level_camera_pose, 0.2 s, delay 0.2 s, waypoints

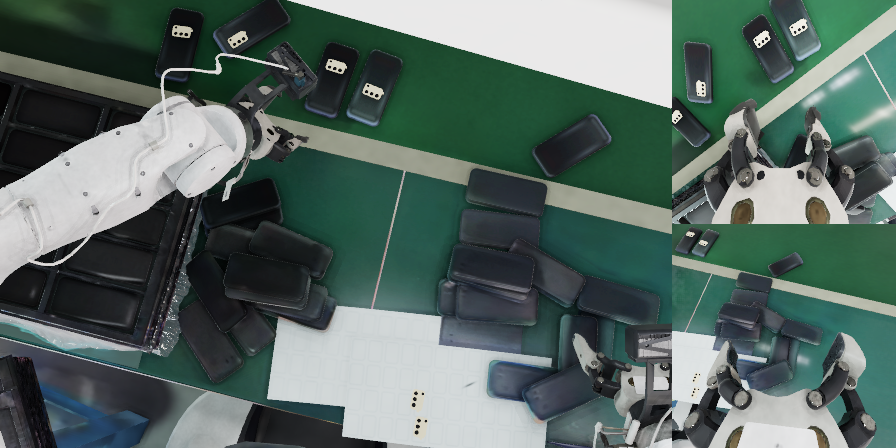R 368 985 31, -3 58 81, 100 0 4, 120. L -76 1066 333, 41 83 38, 65 3 -76, 62. Camera 1148, 0 99 17, 100 0 0
R592746258497558581600500504120 L481767333541583538565503424062

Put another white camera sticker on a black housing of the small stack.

L493768307543587525543504410054
